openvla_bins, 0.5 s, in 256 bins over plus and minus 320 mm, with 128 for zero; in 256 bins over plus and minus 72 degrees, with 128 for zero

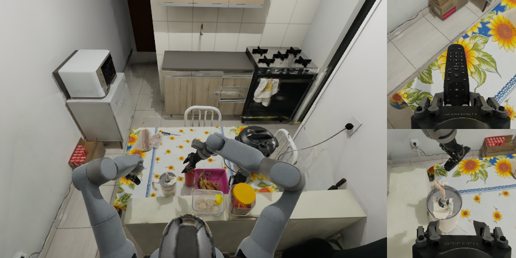R -60 225 1101, -58 53 62, 11 -70 70, 61. L -416 317 1272, -32 43 84, 66 -53 53, 45. Camera 1313, 3 -70 -72

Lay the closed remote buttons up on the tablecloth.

128 128 128 128 128 128 156 126 159 160 129 128 131 62
